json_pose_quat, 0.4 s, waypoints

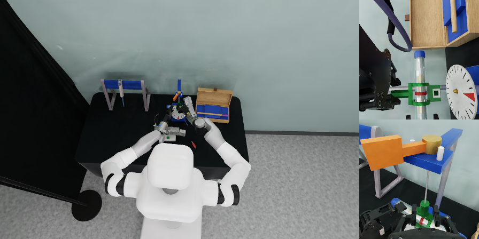R 601 7 203, 79 53 -31, 56 -83 0, 29. L 590 65 152, 96 -27 -10, -11 -1 -99, 41. Camera -157 -39 1333, 49 3 -87, 8 -100 1
{"right": {"position": [0.601, 0.007, 0.203], "rotation": [0.171, -0.774, -0.235, -0.563], "gripper": 0.029}, "left": {"position": [0.590, 0.065, 0.152], "rotation": [0.394, -0.457, 0.584, -0.543], "gripper": 0.041}}

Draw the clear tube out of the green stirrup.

{"right": {"position": [0.611, 0.014, 0.198], "rotation": [0.171, -0.776, -0.236, -0.560], "gripper": 0.020}, "left": {"position": [0.604, 0.061, 0.152], "rotation": [0.396, -0.458, 0.583, -0.542], "gripper": 0.036}}
